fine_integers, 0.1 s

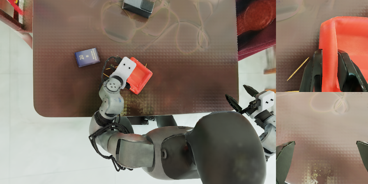R 174 -271 177, 73 34 -59, 42 -91 -1, 82. L 259 136 62, 58 -42 -70, -55 -84 5, 16. Camera 133 227 728, 5 -20 -98, 2 -98 20
17376,-27140,17746,-25776,-5576,-13048,8180,25876,13572,6211,25704,-7365,10524,1621

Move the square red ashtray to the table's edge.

17394,-27159,17769,-25866,-5497,-12989,8180,25698,5871,5318,24671,-9288,9764,16
